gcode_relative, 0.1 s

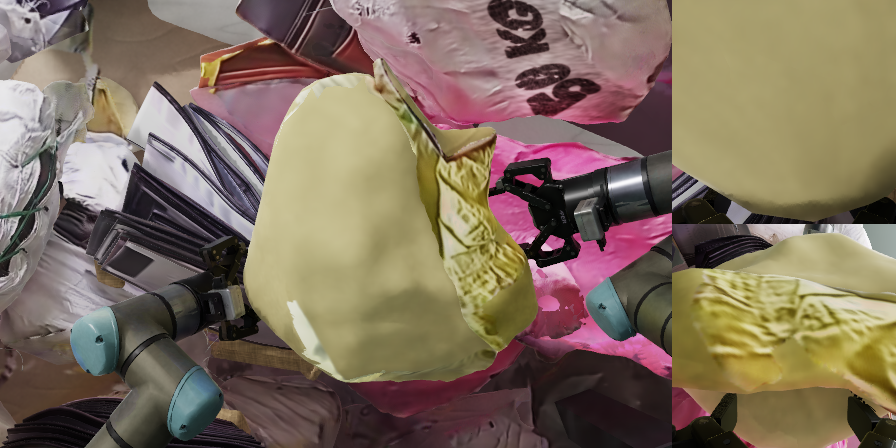R 489 -84 258, 12 82 -55, 95 7 31, 88. L 534 258 154, 6 -61 -79, -98 13 -18, 88. Camera 487 142 1240, 8 -2 -100, -34 -94 -1

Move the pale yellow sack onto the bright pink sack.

T1 G91 G1 X-2.8 Y-5.3 Z-0.5 A-0.2 B0.0 C-0.5 S87.6
T2 G91 G1 X-0.2 Y-5.7 Z-0.5 A0.2 B-0.3 C-0.3 S87.6
